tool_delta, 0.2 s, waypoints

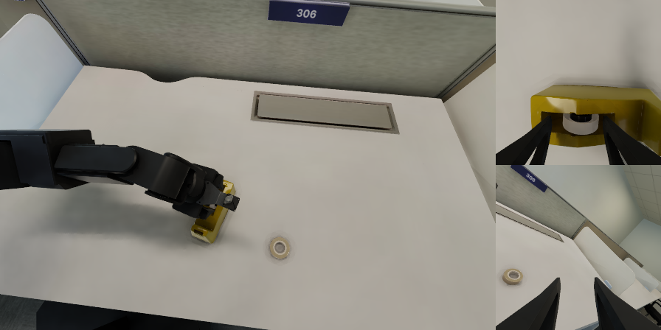R 44 354 -140, 59 -9 80, 61 -61 -51, 35. L -72 474 147, 35 93 7, -35 20 -92, 52. Camera 549, 2 89 45, 100 -2 0

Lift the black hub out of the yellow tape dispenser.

R500500500500500500499 L491505512500497501499
